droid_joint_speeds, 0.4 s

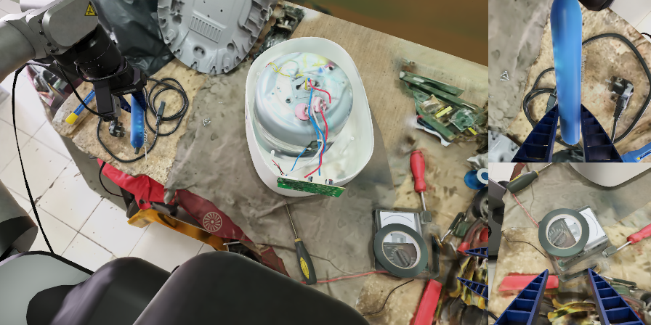R joints 49 -126 -13 -75 8 -72 -36, 309 -416 133, 5 57 -82, 100 -9 0, 54. L joints -81 86 -87 -70 -59 -78 60, 381 409 88, -7 -22 -97, -55 82 -14, 28. Camera 134 4 769, 30 13 -95, 39 -92 0

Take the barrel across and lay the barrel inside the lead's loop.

[0.00, 0.00, 0.00, 0.00, 0.00, 0.00, 0.00, 0.46, 0.10, -0.10, -0.16, -0.07, -0.47, 0.45, -0.01, 1.00]
